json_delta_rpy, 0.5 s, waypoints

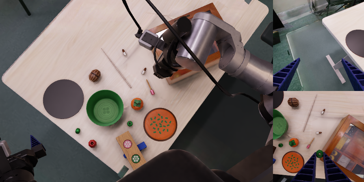R 394 -267 137, 30 16 -94, 45 -89 -1, 19. L 431 231 86, 79 -10 -60, -15 -99 -3, 103. Camera 136 -16 1105, 23 -14 -96, -54 -84 0

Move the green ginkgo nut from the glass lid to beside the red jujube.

{"right": {"position": {"x": -54.6, "y": 164.9, "z": -14.3}, "rotation": {"roll": 1.3, "pitch": 0.2, "yaw": 30.0}, "grip": 0.00}}
